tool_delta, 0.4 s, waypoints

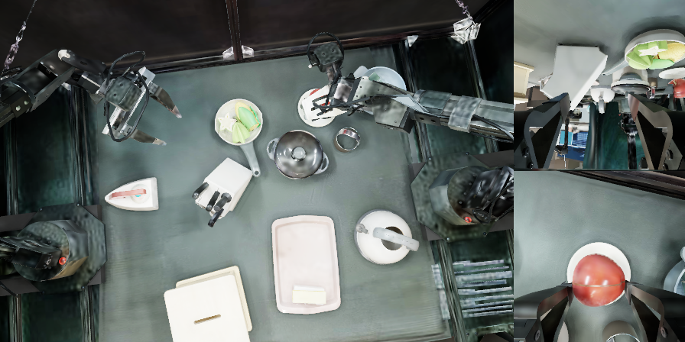R 155 762 269, -11 95 28, 94 1 35, 56. L -191 682 189, 73 56 -39, 46 3 89, 61. Camera 820, -1 99 14, 100 1 0

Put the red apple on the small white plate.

R497500511499499500495 L500500500500500501501
